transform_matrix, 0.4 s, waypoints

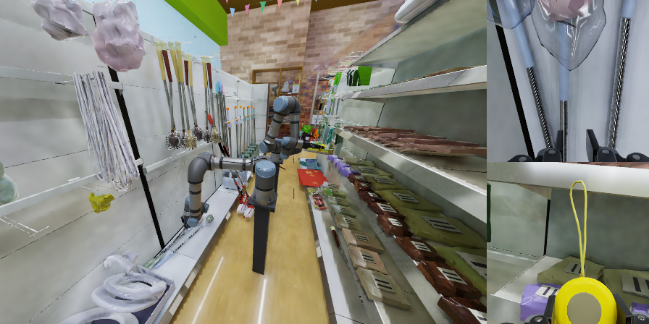R -372 -165 780, -95 -26 -15, -28 95 13, 53. L 656 362 105, 25 3 -97, -95 19 -24, 24. Camera -112 1117 1093, 29 -89 -37, -95 -31 0
right matrix: -0.109 -0.279 -0.954 -0.372 -0.168 0.951 -0.259 -0.165 0.980 0.132 -0.151 0.780; gripper: 0.053
left matrix: -0.174 -0.952 0.253 0.656 -0.982 0.188 0.031 0.362 -0.077 -0.243 -0.967 0.105; gripper: 0.024

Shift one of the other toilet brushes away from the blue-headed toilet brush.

right matrix: -0.110 -0.279 -0.954 -0.372 -0.168 0.951 -0.259 -0.165 0.980 0.132 -0.151 0.779; gripper: 0.013
left matrix: -0.179 -0.953 0.245 0.666 -0.982 0.188 0.014 0.366 -0.059 -0.238 -0.970 0.110
